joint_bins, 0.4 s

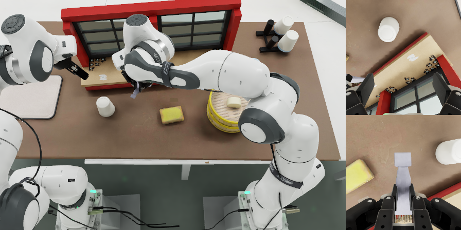R joints 29 23 24 -87 0 108 -106, 396 131 174, -15 11 -98, 35 93 5, 20. L joints -2 -38 -5 -139 -12 114 38, 407 349 276, 21 -15 -97, 59 81 0, 87. Camera -175 -22 1135, 42 1 -91, 0 -100 -1

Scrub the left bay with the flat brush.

115 123 123 130 163 114 178 1 128 154 122 163 113 101 97 225
